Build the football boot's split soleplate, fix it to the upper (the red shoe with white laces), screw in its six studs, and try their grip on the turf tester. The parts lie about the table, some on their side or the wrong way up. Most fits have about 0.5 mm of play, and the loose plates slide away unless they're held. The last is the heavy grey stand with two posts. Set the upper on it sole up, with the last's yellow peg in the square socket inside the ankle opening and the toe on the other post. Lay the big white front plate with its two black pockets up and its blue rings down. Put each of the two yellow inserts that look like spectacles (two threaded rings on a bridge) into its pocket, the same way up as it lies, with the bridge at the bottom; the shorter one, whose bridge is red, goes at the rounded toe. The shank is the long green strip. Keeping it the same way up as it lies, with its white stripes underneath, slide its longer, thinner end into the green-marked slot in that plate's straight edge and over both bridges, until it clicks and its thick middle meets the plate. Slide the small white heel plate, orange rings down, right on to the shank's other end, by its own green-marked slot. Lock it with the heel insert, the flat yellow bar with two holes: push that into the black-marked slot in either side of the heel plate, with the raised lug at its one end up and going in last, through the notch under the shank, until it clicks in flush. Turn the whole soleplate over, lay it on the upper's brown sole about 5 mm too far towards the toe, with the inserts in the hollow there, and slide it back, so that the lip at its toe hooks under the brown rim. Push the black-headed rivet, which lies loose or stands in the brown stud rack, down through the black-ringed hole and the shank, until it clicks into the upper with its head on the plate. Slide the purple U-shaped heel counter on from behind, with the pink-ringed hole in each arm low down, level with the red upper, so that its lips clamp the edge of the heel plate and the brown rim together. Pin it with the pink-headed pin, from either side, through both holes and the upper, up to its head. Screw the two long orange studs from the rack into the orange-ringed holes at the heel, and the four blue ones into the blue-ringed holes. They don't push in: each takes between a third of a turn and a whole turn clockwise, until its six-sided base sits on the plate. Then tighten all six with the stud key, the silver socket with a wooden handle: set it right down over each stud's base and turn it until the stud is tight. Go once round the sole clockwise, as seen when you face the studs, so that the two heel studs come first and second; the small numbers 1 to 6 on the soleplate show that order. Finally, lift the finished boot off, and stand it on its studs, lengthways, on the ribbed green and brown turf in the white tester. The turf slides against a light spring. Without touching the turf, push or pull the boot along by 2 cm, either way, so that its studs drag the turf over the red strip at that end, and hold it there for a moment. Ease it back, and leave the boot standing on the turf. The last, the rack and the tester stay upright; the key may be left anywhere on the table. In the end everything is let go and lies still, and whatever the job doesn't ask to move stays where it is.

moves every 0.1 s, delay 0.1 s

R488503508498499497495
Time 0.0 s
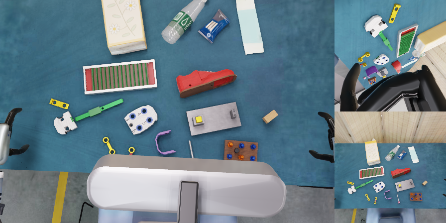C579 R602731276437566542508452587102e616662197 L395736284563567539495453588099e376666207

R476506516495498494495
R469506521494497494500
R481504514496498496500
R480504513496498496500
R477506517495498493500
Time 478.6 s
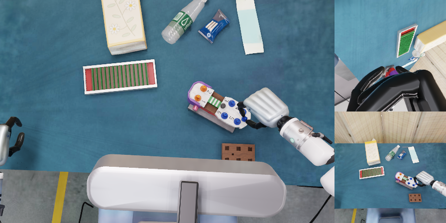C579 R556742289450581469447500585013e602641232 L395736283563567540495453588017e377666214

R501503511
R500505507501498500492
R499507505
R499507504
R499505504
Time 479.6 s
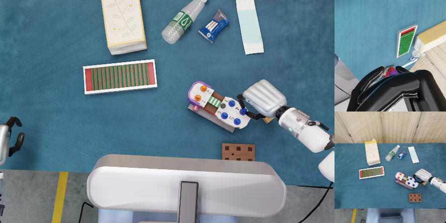C579 R558749297452582468444500583013e600649237 L395736283563567540495453588017e377666214

hold
hold
hold
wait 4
R502501501498500498492
R503503501495500497492
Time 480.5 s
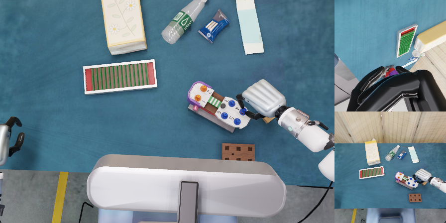C579 R557749297453582468443500582013e600649237 L395736283563567540495453588017e377666214

R503503501497500498492
R502502501
R501503500
R500503500
R499502499
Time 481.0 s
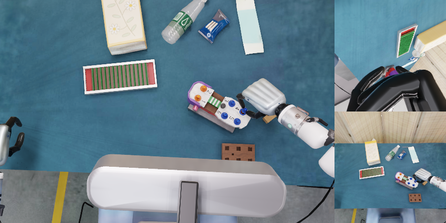C579 R558750298454582465443503582013e598649239 L395736283563567540495453588017e377666214

hold
hold
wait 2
R500502499499500500492
R500504499498500501492
R500504499
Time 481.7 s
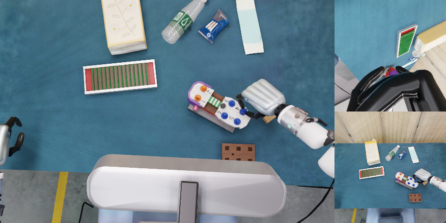C579 R558751297454581464444504582013e598649239 L395736283563567540495453588017e377666214

R499503499
R500503499
R500504499
R500502499
hold
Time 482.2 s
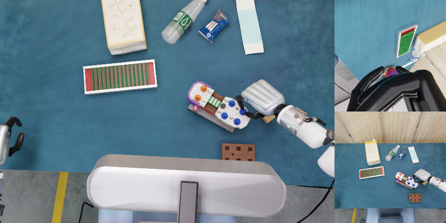C579 R558753297454581464443504582013e598651239 L395736283563567540495453588017e377666214

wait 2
R501501500500508500492
R501502500500516500492
R501501500499521501492
R501500500498522501492
R501500500498522502492
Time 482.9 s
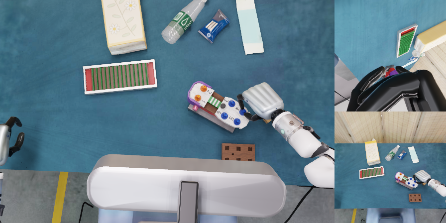C579 R558753297449582475460504592013e600651237 L395736283563567540495453588017e377666214

R501500500499521502492
R501501500499521502492
R501501500499521501492
R500501499500520501492
R500500499500520501492
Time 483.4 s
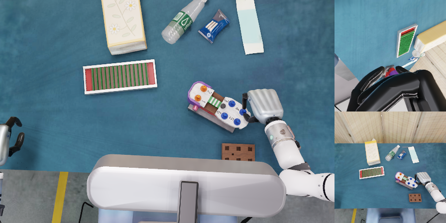C579 R558753297442581492492505600013e598652240 L395736283563567540495453588017e377666214

R500500500500520500492
R500501500500520500492
R501501500500512500492
R500500500500504500492
R500500500
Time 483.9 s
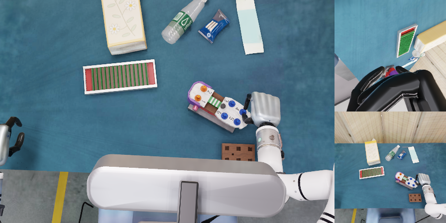C579 R558753297442581510523504597013e591659246 L395736283563567540495453588017e377666214

hold
hold
hold
R500500500500508500492
R500501499500516500492
R500501499500519500492
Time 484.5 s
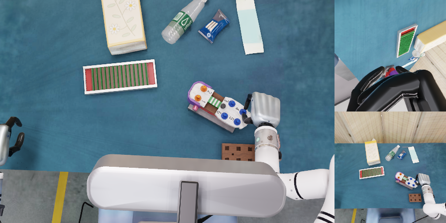C579 R558753297443581515531504595013e588661248 L395736283563567540495453588017e377666214

R500501499500519500492
R500501499500520500492
R500501499500520500492
R499501499499519500492
R499501499499519500492
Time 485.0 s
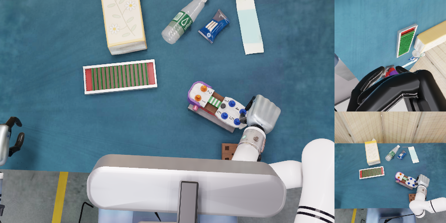C579 R558754297451581533561504579013e577670253 L395736283563567540495453588017e377666214

R499501499500520500492
R499501498500520500492
R499501498500519500492
R499501498500519501492
R499501499500520501492e474501504
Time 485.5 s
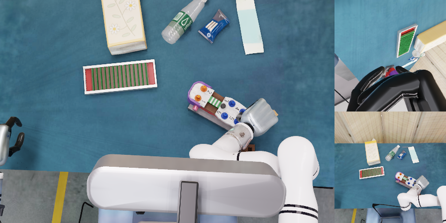C579 R558754297466581548584504553013e565676255 L395736283563567540495453588017e377666214

R499500499500520500492e471499504
R499500498499519500492
R499500498499519500492
R499501499500511500492
R499500499500503500492
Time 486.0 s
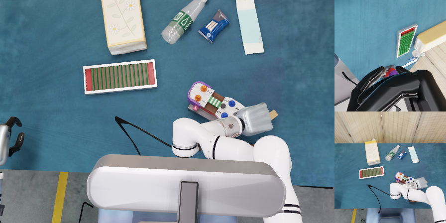C579 R558754297483581557597504523013e553677256 L395736283563567540495453588017e377666214

hold
hold
R500500499500500500514
R500500499500500500507
R500500500500500500518
R500500500500500500516
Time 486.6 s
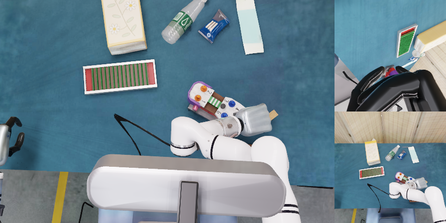C579 R558754296484581557597504522015e552677256 L395736283563567540495453588017e377666214

R500499501500500500510e497493502
Re497493502
R500496503501496499500
R500495502500492497500
R502493503500491496500
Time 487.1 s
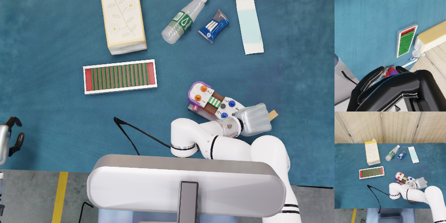C579 R557753296482581556597504526024e553675257 L395736283563567540495453588017e377666214

R502492504501491496500
R502495502501486497500e507485504
R502498501500482499500e514482504
R503500500499481499500
R504499501500482499500
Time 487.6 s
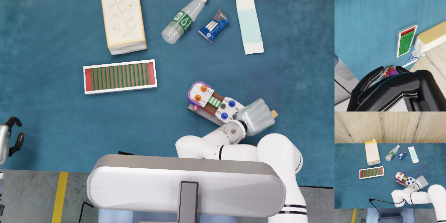C579 R556751297473582551589500546024e556671258 L395736283563567540495453588017e377666214

R504500500500481500500
R504499500500481500500
R505500500500481499500
R504500501500481499500
R505500500500482499500
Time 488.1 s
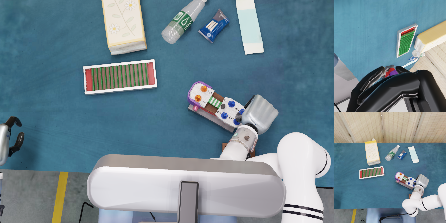C579 R556751297457581539567500574024e567666257 L395736283563567540495453588017e377666214

R505500500500482499500
R505501499499481499500
R505501499499481499500
R506501499499481499500
R506501498499481499500
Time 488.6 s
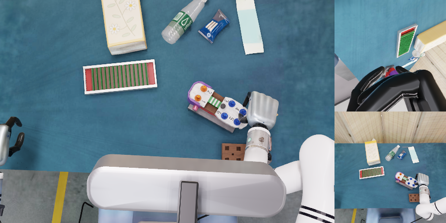C579 R556751298446581521534499594024e578658254 L395736283563567540495453588017e377666214

R506501498499482499500
R506502498499482499500
R506502499499481499500
R507502498499481499500
R507502497499481498500
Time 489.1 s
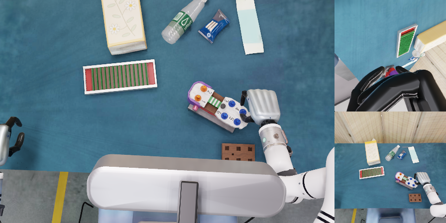C579 R556751298441581501500498600024e587652248 L395736283563567540495453588017e377666214

R508503497498482498500
R507503498498482498500
R508503498499481497500
R508505498499481497500
R508507498499481497500
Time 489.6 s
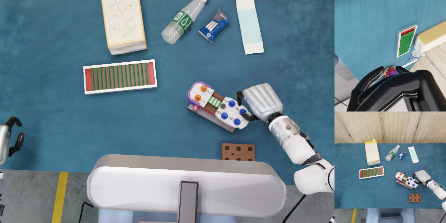C579 R556750298444581481466498594024e592648244 L395736283563567540495453588017e377666214

R507508498499481497500
R506508497499481498500
R505506498499489498500
R505504498500497498500
R504501500
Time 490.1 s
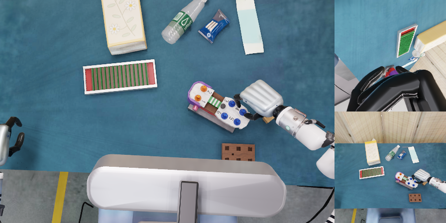C579 R557753298453582467441499581024e592652245 L395736283563567540495453588017e377666214

R504501501
R504501501
R504501501
R503500501
R502500501
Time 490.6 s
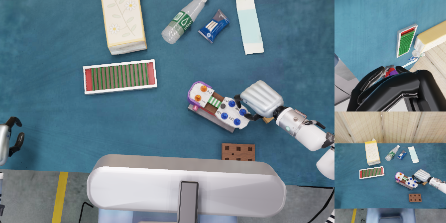C579 R557753297453582467442499581024e592652245 L395736283563567540495453588017e377666214

R502500501
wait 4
R501501499
R501502497
R501503497500500500483
R499503498499500500483
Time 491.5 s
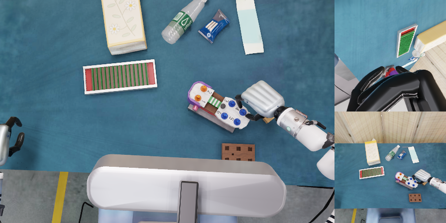C579 R558753297454582467442500582023e593652244 L395736283563567540495453588017e377666214

R498503499500499500493
R498502499
R498502498500507500500
R498502498499516500500
R498502498498520502500
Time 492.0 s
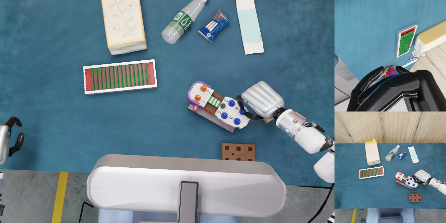C579 R558754297452583471448499585012e593652244 L395736283563567540495453588017e377666214

R498501498499520502500
R498501498499520501500
R498501498498521502500
R498502499499520502500
R498502499500520501500
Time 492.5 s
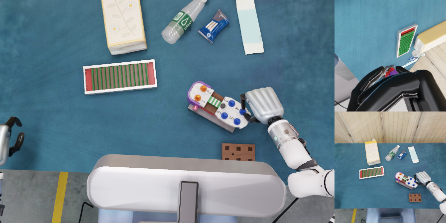C579 R558754297445582489480500598012e593651244 L395736283563567540495453588017e377666214

R498502499499520501500
R498502499499520501500
R498502498500519501500
R498502498500519501500
R498502498499519500500
